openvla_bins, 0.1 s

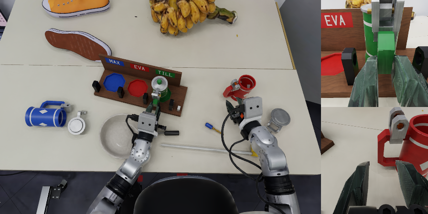R 240 -19 677, -25 -69 68, 96 -24 11, 33. L -16 -12 683, 26 -89 38, 97 24 -9, 14. Camera 678, 0 -39 -92

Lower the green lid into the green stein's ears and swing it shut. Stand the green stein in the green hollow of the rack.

128 128 128 128 128 128 100 128 128 128 128 128 128 0
